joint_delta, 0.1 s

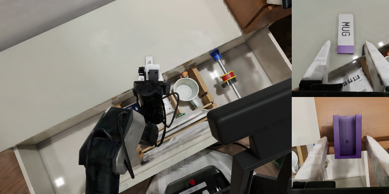R joints -12 92 -76 9 9 -5, 467 -386 180, 49 -2 -87, -5 -100 -1, 56. L joints -37 132 -67 -67 21 14, 449 18 14, 75 -32 -58, -39 -92 0, 48. Camera 251 119 762, 17 -7 -98, -40 -92 0

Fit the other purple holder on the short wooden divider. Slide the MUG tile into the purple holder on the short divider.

R502501498500498497497 L503499495511496500497
